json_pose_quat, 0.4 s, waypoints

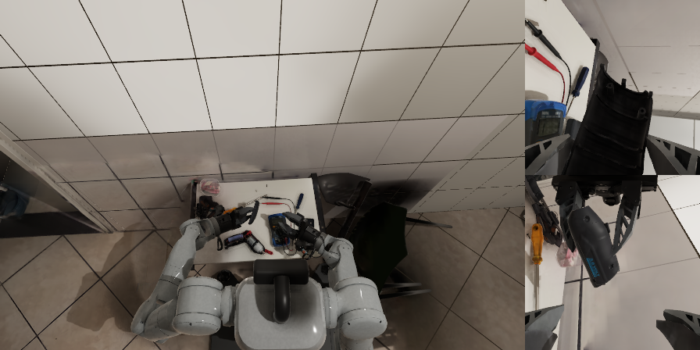R 365 -37 173, 55 83 -5, 23 -9 97, 70. L 394 90 152, 47 -83 -29, 13 -26 96, 50. Camera -97 35 1384, 48 1 -88, 1 -100 -1
{"right": {"position": [0.365, -0.037, 0.173], "rotation": [0.118, 0.293, 0.663, 0.679], "gripper": 0.070}, "left": {"position": [0.394, 0.090, 0.152], "rotation": [0.576, 0.778, 0.199, 0.154], "gripper": 0.050}}

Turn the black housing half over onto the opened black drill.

{"right": {"position": [0.363, -0.012, 0.170], "rotation": [0.124, 0.259, 0.677, 0.677]}, "left": {"position": [0.380, 0.079, 0.162], "rotation": [0.610, 0.752, 0.208, 0.139], "gripper": 0.007}}
